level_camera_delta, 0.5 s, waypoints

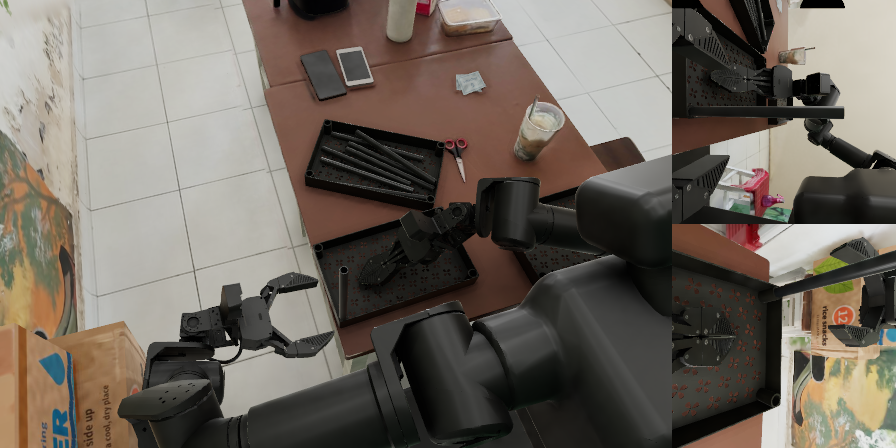R 61 966 428, -71 65 -25, -34 -1 94, 0. L -15 872 329, 93 20 29, 30 0 -95, 100. Camera 987, 0 86 50, 100 0 0

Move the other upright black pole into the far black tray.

R504506500499500497500 L511503505500500500455
